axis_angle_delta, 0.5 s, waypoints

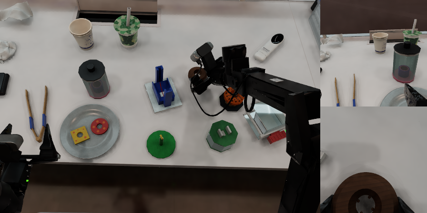R 501 -143 38, 53 46 -71, 66 -76 0, 64. L 245 307 163, 100 2 -4, 2 -100 -1, 88. Camera 8 -6 737, 47 -1 -88, 1 -100 2

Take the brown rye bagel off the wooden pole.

right position: 0.1 0.1 -0.9; rotation: 0.49 -0.87 0.00 0.4; gripper: 5.9
left position: 0.0 0.0 0.0
